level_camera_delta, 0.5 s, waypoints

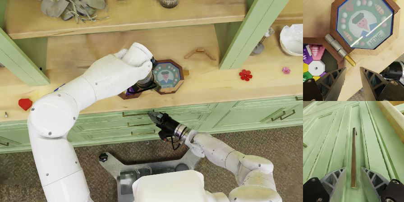R 0 1167 359, -82 19 55, -2 -96 29, 27. L -16 959 421, 12 98 15, 82 -1 -57, 25. Camera 1233, 0 94 34, 100 0 0

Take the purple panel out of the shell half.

R500499502500500500501 L433509498495432502501
